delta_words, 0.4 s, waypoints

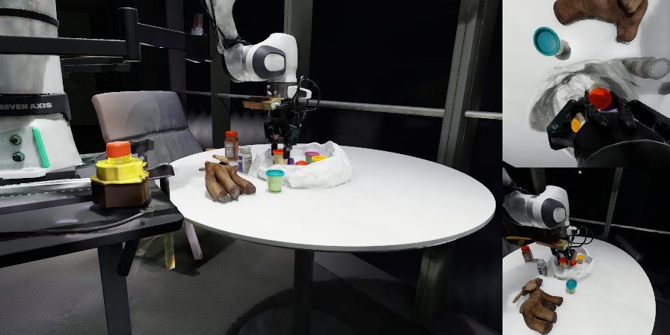R 90 226 1005, 0 100 0, -58 0 81, 51. Camera 296, 0 26 97, 100 0 0

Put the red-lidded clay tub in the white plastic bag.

R right 4 down 23 away 3 tipaway 0 close 39
